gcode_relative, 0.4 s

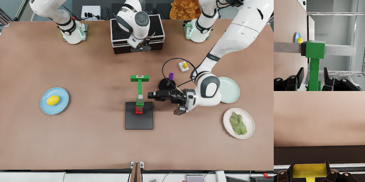R 184 24 129, -31 -5 -95, 11 -99 1, 62. L 607 79 254, -6 -100 -1, 0 -1 100, 45. Camera 820 19 943, -33 -1 -94, 0 100 -1

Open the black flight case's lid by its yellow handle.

T1 G91 G1 X-27.7 Y-3.0 Z69.7 A0.4 B-4.6 C-0.2 S21.1
